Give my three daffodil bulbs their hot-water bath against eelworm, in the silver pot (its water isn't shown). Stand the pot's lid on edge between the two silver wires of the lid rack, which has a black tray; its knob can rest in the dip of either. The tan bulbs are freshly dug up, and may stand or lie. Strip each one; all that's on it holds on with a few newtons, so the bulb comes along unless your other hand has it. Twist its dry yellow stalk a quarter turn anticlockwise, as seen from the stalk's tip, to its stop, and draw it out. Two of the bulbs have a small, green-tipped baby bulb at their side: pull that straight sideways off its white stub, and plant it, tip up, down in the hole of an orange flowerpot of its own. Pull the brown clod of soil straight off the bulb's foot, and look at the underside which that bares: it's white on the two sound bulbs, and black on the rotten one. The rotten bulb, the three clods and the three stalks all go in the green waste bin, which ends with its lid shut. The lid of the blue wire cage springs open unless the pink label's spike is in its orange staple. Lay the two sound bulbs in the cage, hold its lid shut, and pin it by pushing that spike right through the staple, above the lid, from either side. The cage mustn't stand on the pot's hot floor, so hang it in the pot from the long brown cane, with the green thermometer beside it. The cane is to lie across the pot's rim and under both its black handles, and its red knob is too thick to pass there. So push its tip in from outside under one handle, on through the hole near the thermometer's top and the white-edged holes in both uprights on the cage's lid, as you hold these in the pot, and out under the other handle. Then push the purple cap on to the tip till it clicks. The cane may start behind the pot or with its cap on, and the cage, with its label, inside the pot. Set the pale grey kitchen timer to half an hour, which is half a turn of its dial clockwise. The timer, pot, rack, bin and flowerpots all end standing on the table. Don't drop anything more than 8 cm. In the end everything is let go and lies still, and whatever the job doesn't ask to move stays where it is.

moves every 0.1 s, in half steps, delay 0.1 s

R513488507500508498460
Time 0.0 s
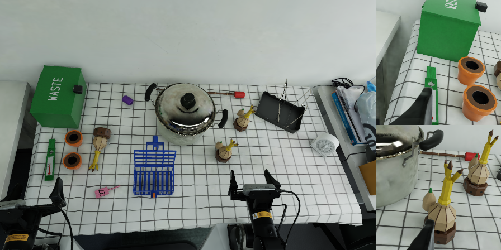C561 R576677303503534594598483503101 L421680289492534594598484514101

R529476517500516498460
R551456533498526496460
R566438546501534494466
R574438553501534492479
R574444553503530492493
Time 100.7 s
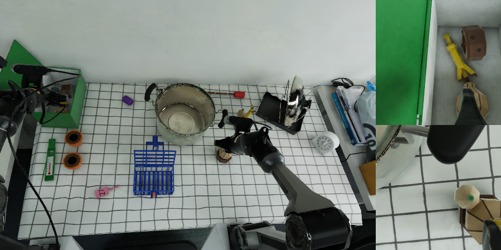C561 R567694330503595530600497499015 L409678359491581558600506507046

R498482498 L491490507505502507539
R498466498 L481482512511502513539
R498446498 L472464524520506522524
R498428502 L463452529528508529505
R496426504 L463442533533510531500
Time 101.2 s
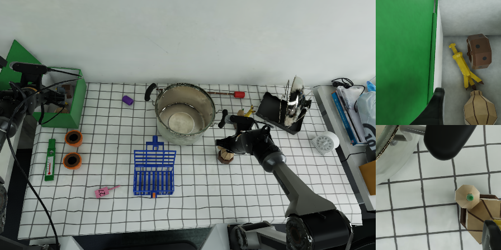C561 R568690329504596528600496498015 L407675361487577563599513505084

R496434502 L469436531535514533500
R498446500 L479434530535516533500
R500454500506500501490 L487432529535520531500
R506460499510504499490 L500432524534522529500
R510464497512506499490 L508432521534524527500
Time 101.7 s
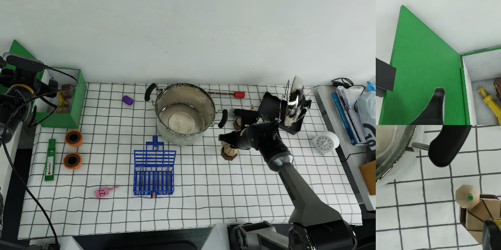C561 R568681329504596528600496499015 L402663367480556580594534500084

R516466497516506497490 L521434518532528529500
R520470496516506497490 L527438514530530529500
R524470498520508496490 L537442509528534527500
R526464502524510496490 L544446504526534524500
R527454508535512495490 L554452497524538522500
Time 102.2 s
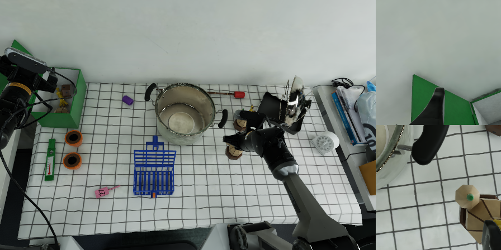C561 R572678327508593535600494494015 L407650371489535593585552490084

R529446513541512496490 L559458491524538520500
R528436519546512498490 L566464486521540518500
R524428522550510498490 L570470480519542518500
R516422527554508501490 L575476472517544518500
R509416531556504503490 L577484467515544515500
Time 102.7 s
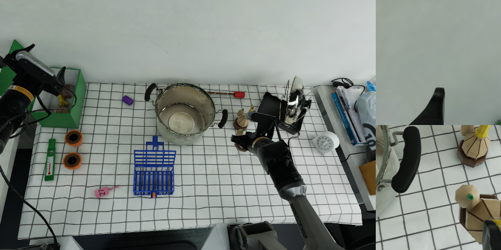C561 R578668329515580558598494483015 L421641369515519597570567476084

R495410534558498505490 L578492459511546513500
R485406535558494507490 L578496455507546513500
R473404534557490509490 L577504449505546512500
R463404531555486511490 L575510442503546510500
R468426521539488509490 L552508458499532506500
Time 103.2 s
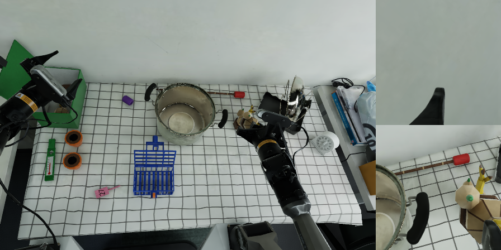C561 R577656335513559580598502482015 L436640362541515590555575463084

R460428519537484511490 L548512456497532506500
R452424518539480511490 L549516448495534506500
R457432514533480511490 L540516453496528504500
R445430513533476511490 L543518448494530503500
R435428512533472513490 L545522440493534505500
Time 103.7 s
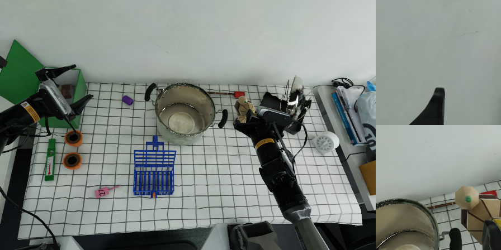C561 R570646340500541591599512494015 L447641352561518577540577451084

R443436509529476513490 L537520449494528503500
R431440506527470512490 L530518454494524503500
R419444505525466514490 L524518460492522503500
R429454504521470512490 L517514469492516501500
R423460503517468512490 L508510483494510499500
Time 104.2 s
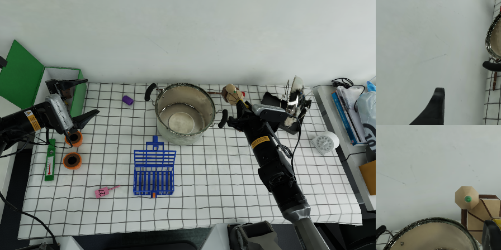C561 R559638343483527595597519512015 L454644343572522566528577443084

R415464503515464513490 L503506492
R428466502513468513490 L498506498
R422466499511466515490 L498506500
R412468496509462515490 L498506500
R424468497507466513490 L500506498
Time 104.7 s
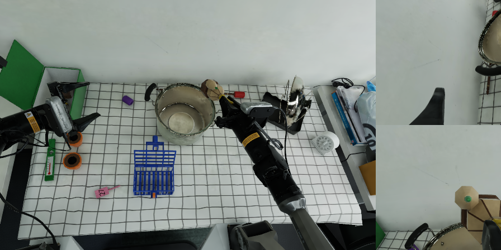C561 R543637344460521589590526534015 L455644342574522563527577442084

R420470495505464512490 L500506500
R414474494503460512490 L500504500
R428476494503468510490
R422478493501464512490
R416482495499462512490
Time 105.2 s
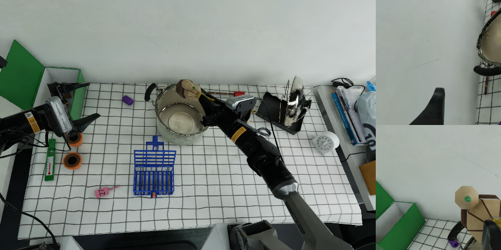C561 R530638344441520579580531552015 L455645342574523563527576441084

R430480496499468512490
R426482495499466512490
R418482497497462512490
R430480496499468510490
R426482497497466510490
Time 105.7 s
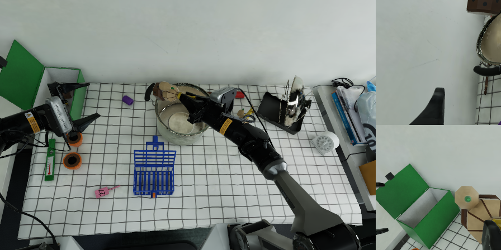C561 R515640345424521562565539566015 L455645342574523563527576441084

R420484501497464510490
R432482502497470510490
R434484500499470510490
R440482501499474510490
R442480503501474510490
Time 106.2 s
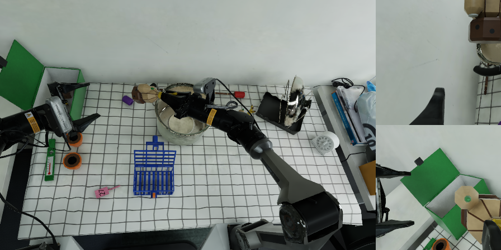C561 R500643347412521543547545576015 L455645342574523563527576441084

R450478502501478510490
R462476499501484508490
R468474497501486508490
R472474498503488508490
R474474498503488508490
